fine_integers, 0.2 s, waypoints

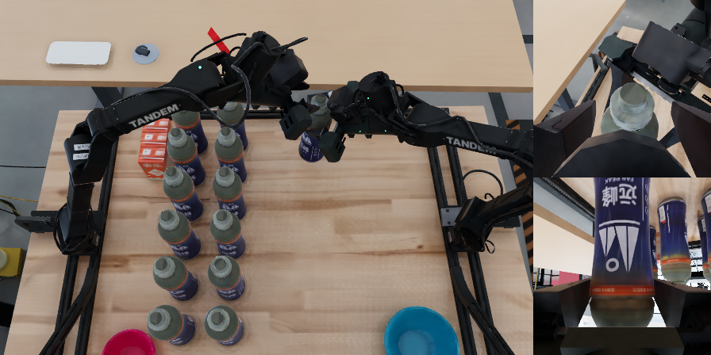R 226 -101 206, 36 77 -54, -90 43 1, 64. L 218 -76 306, 26 -78 -56, -95 -32 0, 53. Camera -293 4 1018, 42 1 -91, -1 -100 -1
22569,-10064,20575,-11769,18711,6576,6390,21802,-7608,30613,19303,-13877,10172,5291

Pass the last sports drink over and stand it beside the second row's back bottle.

22567,-10065,20573,-11764,18703,6555,2259,21901,-7878,30366,19259,-13873,10155,5372
